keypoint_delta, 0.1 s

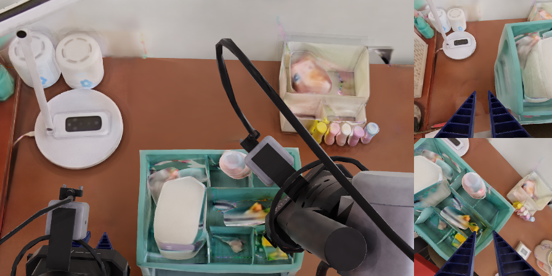R 109 716 246, -21 85 48, 70 -20 68, 29. L -153 759 201, 5 69 72, 100 1 -7, 21. Camera 1008, 0 91 42, 100 0 0

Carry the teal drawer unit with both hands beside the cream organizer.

R501507487506488527508490511 L506495500498501498507502498
